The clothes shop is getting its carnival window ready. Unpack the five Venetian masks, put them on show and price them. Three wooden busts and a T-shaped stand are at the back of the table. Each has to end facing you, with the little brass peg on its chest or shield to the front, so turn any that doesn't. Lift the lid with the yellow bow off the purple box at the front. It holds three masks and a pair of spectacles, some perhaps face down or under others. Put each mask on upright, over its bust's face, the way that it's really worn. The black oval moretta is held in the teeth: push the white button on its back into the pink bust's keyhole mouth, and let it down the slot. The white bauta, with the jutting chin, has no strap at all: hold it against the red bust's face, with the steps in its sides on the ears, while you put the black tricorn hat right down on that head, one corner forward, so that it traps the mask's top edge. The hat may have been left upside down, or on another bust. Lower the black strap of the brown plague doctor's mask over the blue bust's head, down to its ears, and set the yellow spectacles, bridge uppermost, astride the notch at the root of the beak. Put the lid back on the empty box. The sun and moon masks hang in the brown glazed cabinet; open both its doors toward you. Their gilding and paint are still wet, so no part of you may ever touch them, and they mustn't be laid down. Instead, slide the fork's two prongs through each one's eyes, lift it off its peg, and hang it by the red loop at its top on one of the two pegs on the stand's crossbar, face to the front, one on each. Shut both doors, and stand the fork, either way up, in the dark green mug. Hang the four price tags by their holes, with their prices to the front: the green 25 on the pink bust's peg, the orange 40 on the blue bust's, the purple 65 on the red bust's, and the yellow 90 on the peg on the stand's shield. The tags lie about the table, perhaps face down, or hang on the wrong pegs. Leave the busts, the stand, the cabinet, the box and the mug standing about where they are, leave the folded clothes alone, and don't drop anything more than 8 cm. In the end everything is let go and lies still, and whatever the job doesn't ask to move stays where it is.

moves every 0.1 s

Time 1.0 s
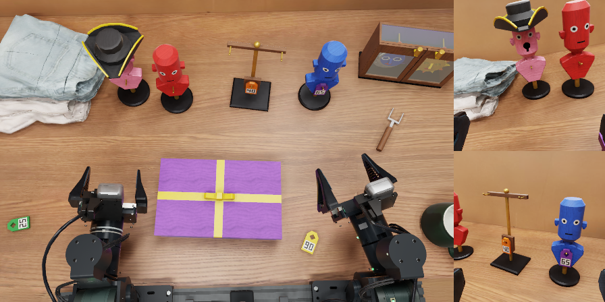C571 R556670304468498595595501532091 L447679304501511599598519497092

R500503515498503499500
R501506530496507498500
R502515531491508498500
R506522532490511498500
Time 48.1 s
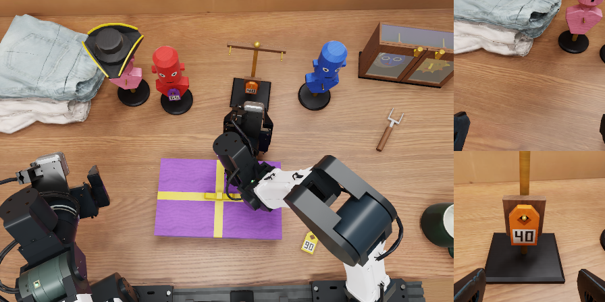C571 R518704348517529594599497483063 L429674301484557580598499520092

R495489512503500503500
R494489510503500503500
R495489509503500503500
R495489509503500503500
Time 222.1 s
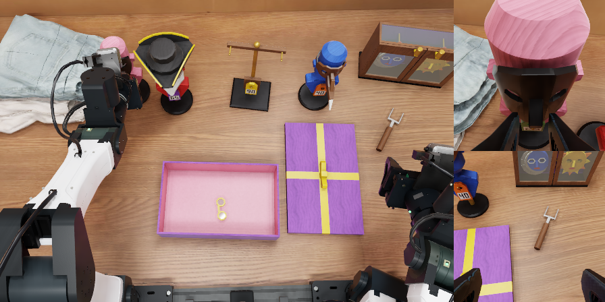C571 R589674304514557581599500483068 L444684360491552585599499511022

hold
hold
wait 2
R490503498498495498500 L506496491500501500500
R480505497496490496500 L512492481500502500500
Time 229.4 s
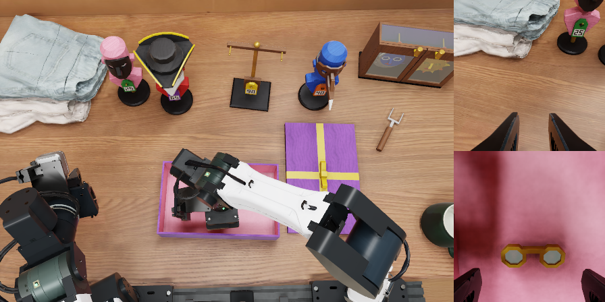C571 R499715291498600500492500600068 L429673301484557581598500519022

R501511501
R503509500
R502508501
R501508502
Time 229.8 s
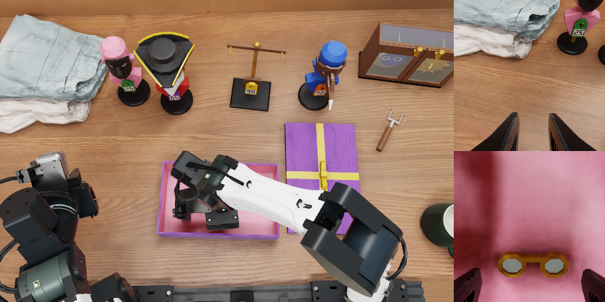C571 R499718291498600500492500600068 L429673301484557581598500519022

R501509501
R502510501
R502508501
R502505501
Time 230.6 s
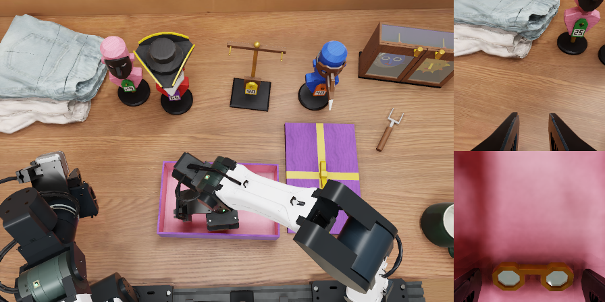C571 R499721291499600499492501600068 L429673301484557581598500520022

hold
hold
R500500500501500500495
R500500500501500500495
R500500500500500500490
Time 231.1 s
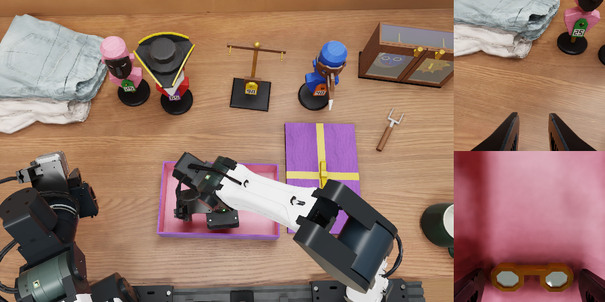C571 R499721291499600499492501600062 L429673301484557581598500520022

R500499500500500500490
R500499500500500500490
R500499500500500500490
R500499500500500500490
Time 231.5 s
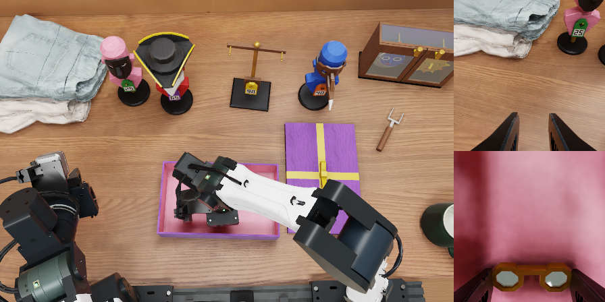C571 R499721291499600499492501600052 L429673301484557581598500520022

R500499500500500500490
R500499501500500500495
R500499500500500500495
R500499501501500500495
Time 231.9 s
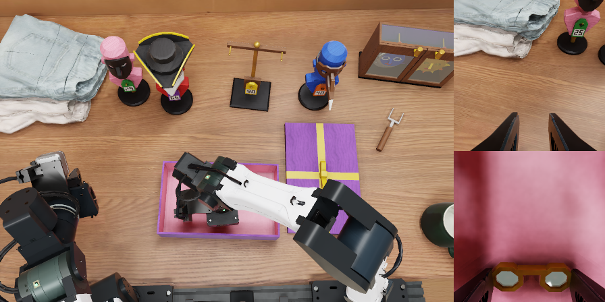C571 R499721291499600499492501600052 L429673301484557581598500520022

R499499501501500500505
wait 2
R496487503502500502500
R491474506503500504500
R490461507503500504500
R489449508504500505500
R489442508505500506500
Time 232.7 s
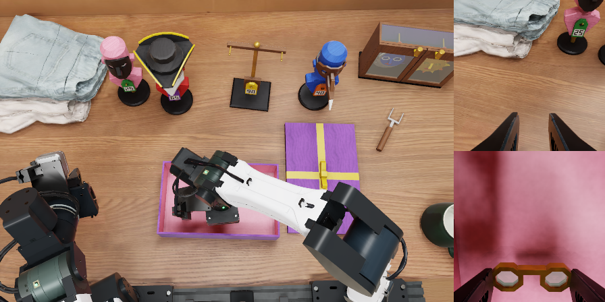C571 R499713291500600498492502600052 L429673301484557581598500520022

R491442507505500506500
R496450510506503507500
R501457515508506507500
R511469519510510509500
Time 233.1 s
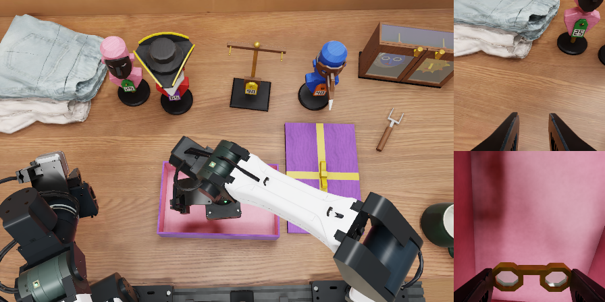C571 R500701293496600502494498600052 L429673301484557581598500520022

R516478523511513511500
R523483523511515512500
R526487522511516512500
R527486523511517512500
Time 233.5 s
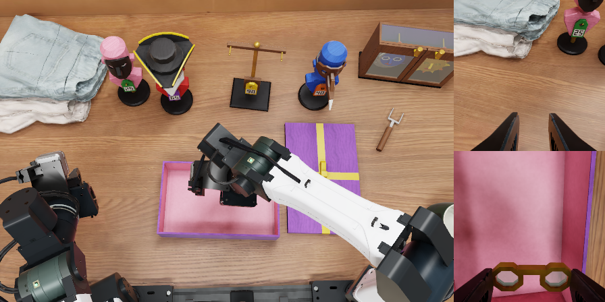C571 R506696301484598515510487599052 L429673301484557581598500520022

R527483523512517513500
R526482524512518514500
R526482523512518514500
R526482523512518514500
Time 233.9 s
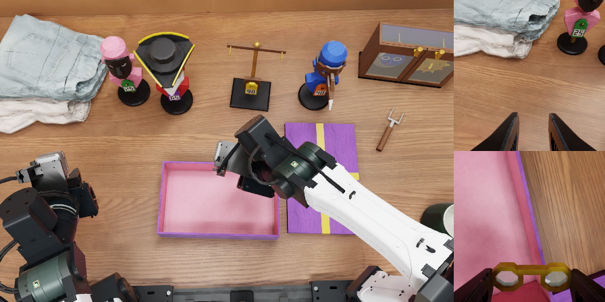C571 R514692308474592530527477593052 L429673301484557581598500520022

R527483523511518514500
R527483523511518514500
R526484522511518514500
R526484521511517514500
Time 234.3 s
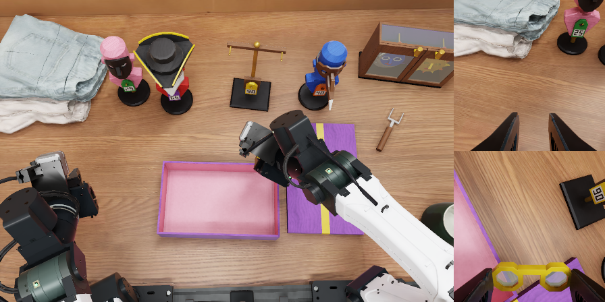C571 R523686318468580551550469581052 L429673301484557581598500520022

R526484521510517515500
R526484521510517515500
R524485520510517516500
R524485520510516516500
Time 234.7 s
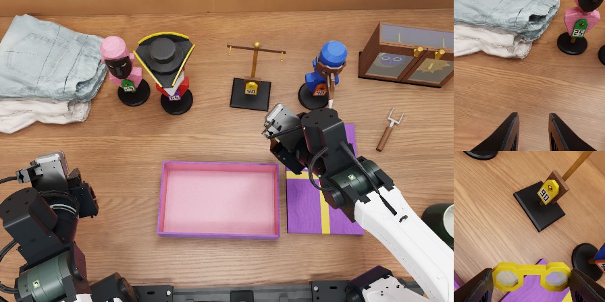C571 R532682327468567568569467565052 L429673301484557581598500520022

R524485520510516517500
R525485520510516517500
R525485519510516517500
R525485519510516517500
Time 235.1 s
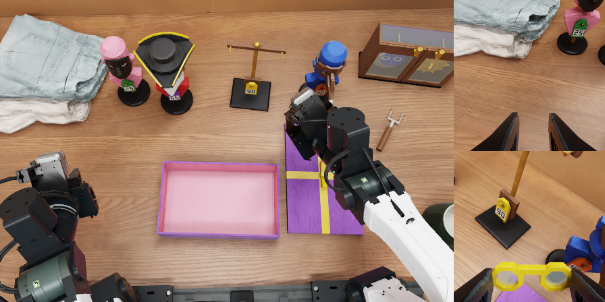C571 R541677335472551582583471547052 L429673301484557581598500520022

R524485519510516517500
R525486519510517517500
R526490520509517517500
R528494521508518517500
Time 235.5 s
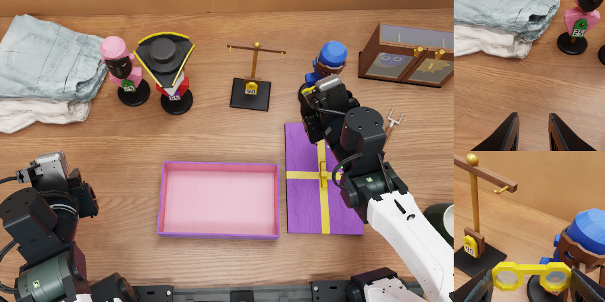C571 R548670343478533592594480529052 L429673301484557581598500520022

R530495521508518517500
R530494521508518517500
R529495519507517516500
R522498513504513512500
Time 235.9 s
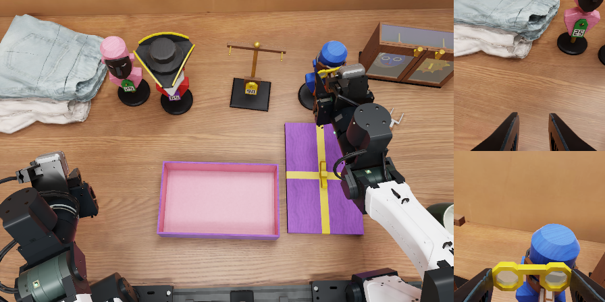C571 R556667350489520597599492512052 L429673301484557581598500520022

R518504511503511510500
R515506511504509508500
R513509509502508507500
R510514505500506505500
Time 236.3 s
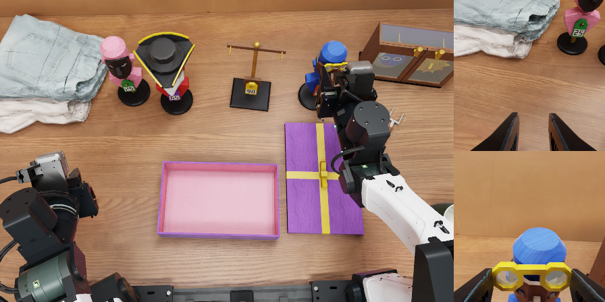C571 R559668354495516599600498505052 L429673301484557581598500520022

R507512502500504504500
R506512501500503502500
R506512501500503502500
R505511502500503502500
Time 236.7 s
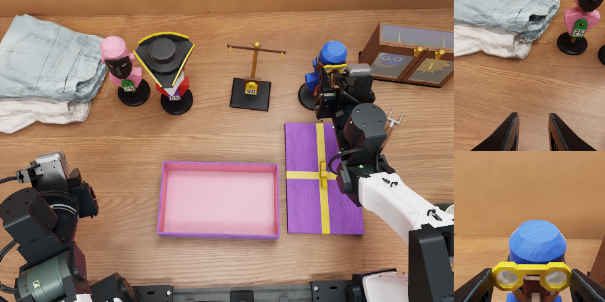C571 R560671355496515599600499504052 L429673301484557581598500520022

R505512502499503502500
R505510501499503502500
R505506500
R505503499
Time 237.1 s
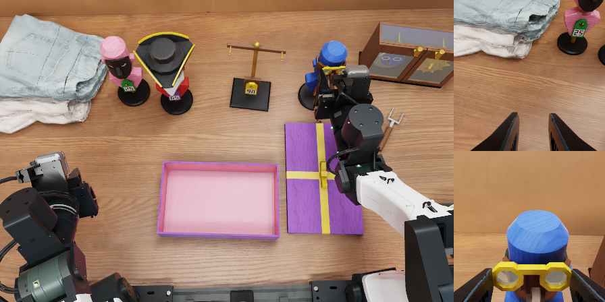C571 R560674355496516599600500504052 L429673301484557581598500520022

R505502499
R505502499
R505502499
R504502500
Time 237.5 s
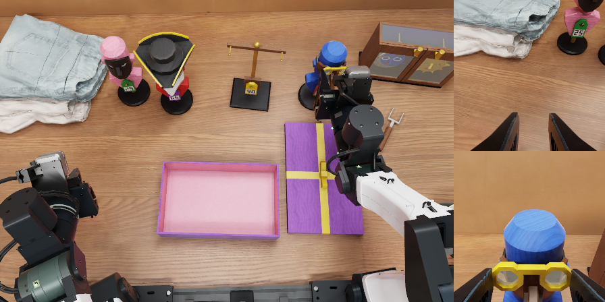C571 R560674355497516599600500503052 L429673301484557581598500520022

R502501500
hold
hold
hold
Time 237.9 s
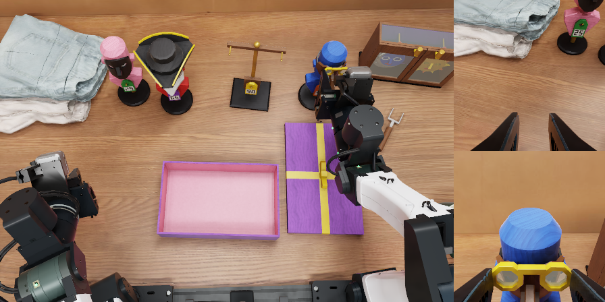C571 R561674355498516599600501501052 L429673301484557581598500520022

hold
R499503500
R498506500
R498507499
R498506499
